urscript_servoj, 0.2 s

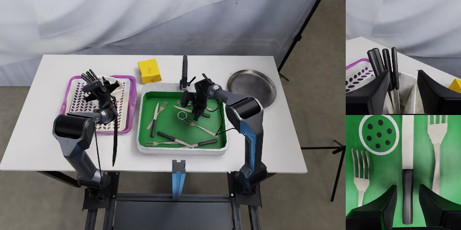R joints 33 120 -77 0 53 -44, 348 -135 25, 0 0 -100, 94 -33 0, 32. L joints -13 102 -37 -40 -52 10, 440 335 171, 91 36 -21, 39 -90 18, 42. Camera -170 3 974, 47 -1 -88, -2 -100 0
servoj([0.5691, 2.0924, -1.3485, -0.0063, 0.9258, -0.7649]) # right
rq_move(174) # right
servoj([-0.2224, 1.7773, -0.6502, -0.7031, -0.9111, 0.1694]) # left
rq_move(147) # left

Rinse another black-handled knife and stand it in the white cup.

servoj([0.5691, 2.0879, -1.3265, -0.0069, 0.8991, -0.7646]) # right
rq_move(173) # right
servoj([-0.2475, 1.7263, -0.6252, -0.7660, -0.9050, 0.2072]) # left
rq_move(149) # left
